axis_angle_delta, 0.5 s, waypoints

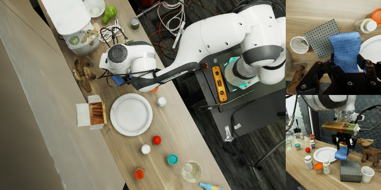R 594 -145 136, 1 -1 -100, -22 97 -1, 53. Camera 592 142 1321, -4 -14 -99, -95 32 0

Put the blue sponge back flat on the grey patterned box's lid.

position: -0.8 -5.0 -1.0; rotation: 0.18 0.07 0.98 5.7; gripper: 1.3
